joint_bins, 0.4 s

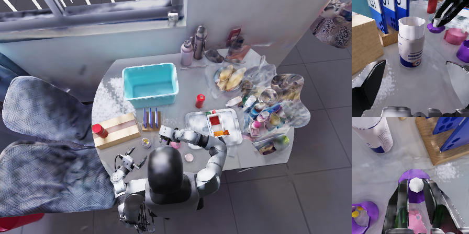R joints -64 -36 48 -14 53 61 10, 272 24 58, 24 59 -77, 93 -37 0, 17. L joints 21 18 22 -19 -18 -3 -59, 193 165 56, 75 -62 -22, -64 -77 1, 78. Camera -21 -20 1068, 37 -2 -93, -8 -100 -1

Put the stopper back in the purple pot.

150 108 107 84 155 144 106 0 128 128 128 128 128 128 128 244
